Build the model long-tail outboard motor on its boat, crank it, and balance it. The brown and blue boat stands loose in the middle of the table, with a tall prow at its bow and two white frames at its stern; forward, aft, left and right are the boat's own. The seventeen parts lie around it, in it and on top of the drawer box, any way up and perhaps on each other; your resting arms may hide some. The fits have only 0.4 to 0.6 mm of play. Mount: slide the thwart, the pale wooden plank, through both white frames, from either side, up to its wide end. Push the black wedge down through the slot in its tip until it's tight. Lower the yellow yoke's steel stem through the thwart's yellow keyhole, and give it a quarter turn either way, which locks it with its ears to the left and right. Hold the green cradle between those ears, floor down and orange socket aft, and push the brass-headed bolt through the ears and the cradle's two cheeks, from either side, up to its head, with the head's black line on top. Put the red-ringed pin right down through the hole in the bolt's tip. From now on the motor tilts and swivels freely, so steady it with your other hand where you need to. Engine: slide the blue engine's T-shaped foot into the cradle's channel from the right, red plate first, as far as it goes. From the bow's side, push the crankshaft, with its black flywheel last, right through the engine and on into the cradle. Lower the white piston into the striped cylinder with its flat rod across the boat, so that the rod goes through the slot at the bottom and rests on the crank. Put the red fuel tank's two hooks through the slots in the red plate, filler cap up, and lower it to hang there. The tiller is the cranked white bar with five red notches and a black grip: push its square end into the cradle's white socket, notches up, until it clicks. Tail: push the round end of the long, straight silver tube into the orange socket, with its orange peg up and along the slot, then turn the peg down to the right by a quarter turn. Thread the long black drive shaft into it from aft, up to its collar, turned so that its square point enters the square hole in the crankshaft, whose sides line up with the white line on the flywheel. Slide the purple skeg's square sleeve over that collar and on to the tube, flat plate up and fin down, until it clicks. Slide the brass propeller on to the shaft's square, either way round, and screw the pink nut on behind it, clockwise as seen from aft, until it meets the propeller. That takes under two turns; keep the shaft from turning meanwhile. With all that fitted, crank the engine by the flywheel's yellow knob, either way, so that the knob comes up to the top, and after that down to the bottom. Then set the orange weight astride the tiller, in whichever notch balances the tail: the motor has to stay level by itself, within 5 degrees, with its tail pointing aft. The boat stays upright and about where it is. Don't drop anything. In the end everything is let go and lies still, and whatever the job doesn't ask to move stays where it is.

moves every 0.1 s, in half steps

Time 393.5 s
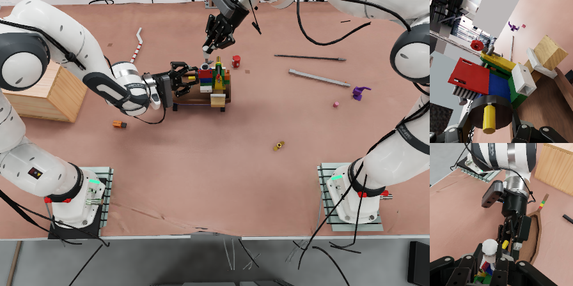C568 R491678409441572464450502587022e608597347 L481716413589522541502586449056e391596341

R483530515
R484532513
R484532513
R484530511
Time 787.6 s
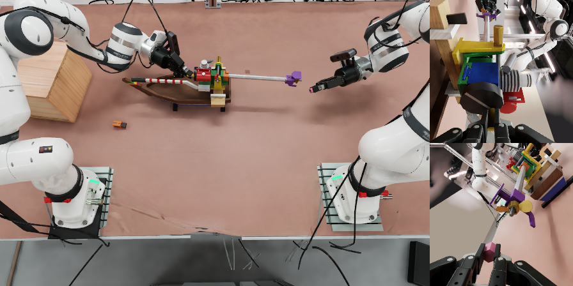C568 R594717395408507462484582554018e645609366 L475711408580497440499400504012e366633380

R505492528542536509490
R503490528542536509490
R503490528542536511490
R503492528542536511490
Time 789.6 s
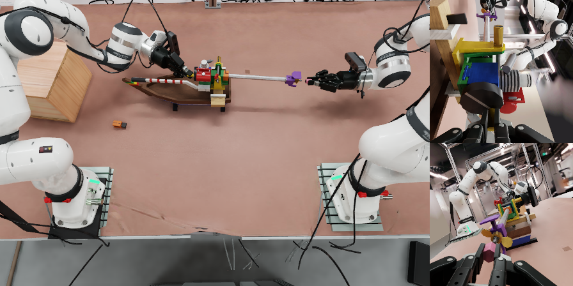C568 R591716405400498496495539592018e649608364 L475711408580497440499400504012e366633380

R488498506498510494490
R490498506498510494490
R490498506498510494490
R490498506498510494490
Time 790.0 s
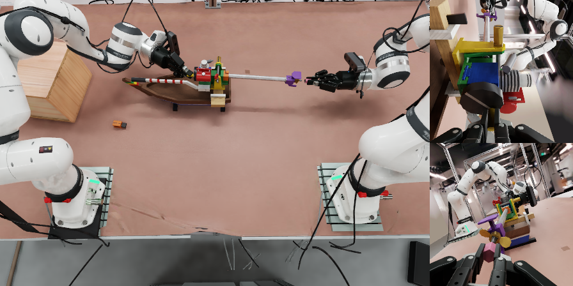C568 R590717406400499497497540592018e649607363 L475711408580497440499400504012e366633380

R492496502500508496490
R494492500500506496490
R498492500
R502496500
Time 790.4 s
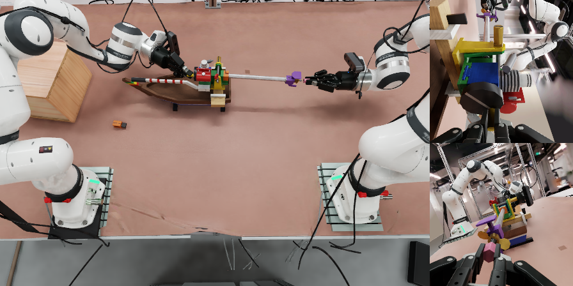C568 R589716406400501500501540592018e648605362 L475711408580497440499400504012e366633380

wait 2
R502504502
R502504502
R502504502
R502504502
R502504502
hold
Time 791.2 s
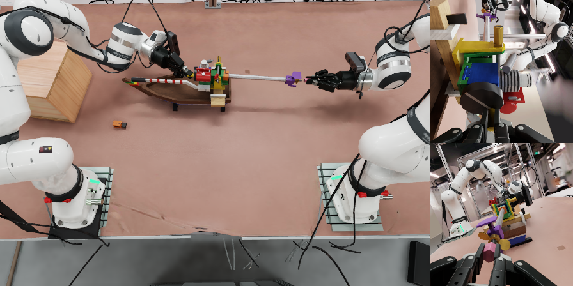C568 R589716406400501501501539592018e648604361 L475711408580497440499400504012e366633380

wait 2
R496504502
R496502502
R494502502
R494502504
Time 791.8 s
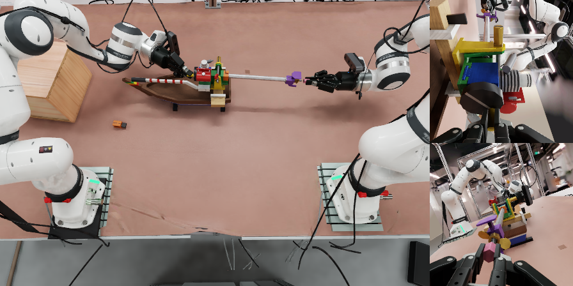C568 R589716405400501501501540592018e647605361 L475711408580497440499400504012e366633380

R494500504
R496500504
R496500504
R498500504
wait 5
R496500502
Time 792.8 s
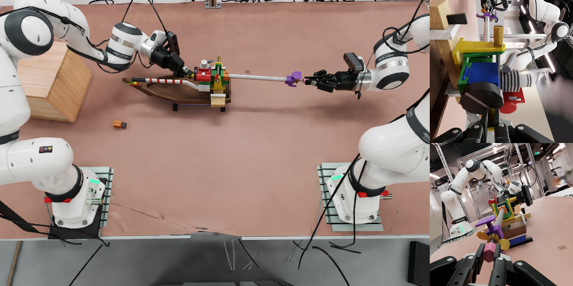C568 R588717406400501501501540592018e647605362 L475711408580497440499400504012e366633380

R494498502
R494498502
R494498500
R496500500
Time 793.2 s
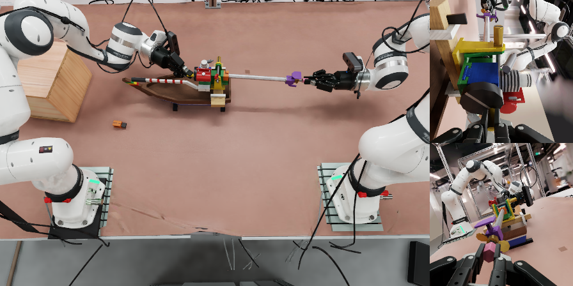C568 R587716406400500500501540592018e647605362 L475711408580497440499400504012e366633380

R496500500
R496500500
R496500500
R494502500
R494502500
R494502500
R494502498
R494502498
R494502498
R496502498
R496500498
R496500498
R496500498
R496500498
R496500498
R496500498
R496500498
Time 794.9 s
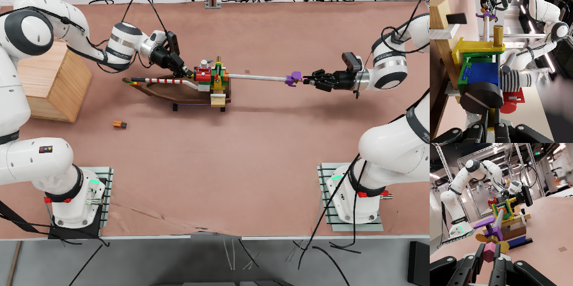C568 R587716406400501501501540592018e647605362 L475711408580496440498400504012e366633380

R496498498
R496498498472498501490
R496496498446496502490
R496494500424496503490 L502502498
R496492502414496505490
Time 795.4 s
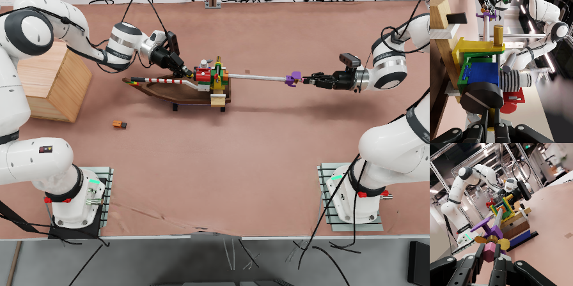C568 R586716406400501501501558581018e647605362 L475711408580496440498400504012e366633380

R498490502410494507490 L504502498
R498490504408494509490 L504502498
R498488504408494509490 L504502498500498498490
R496484504406494511490 L504502498
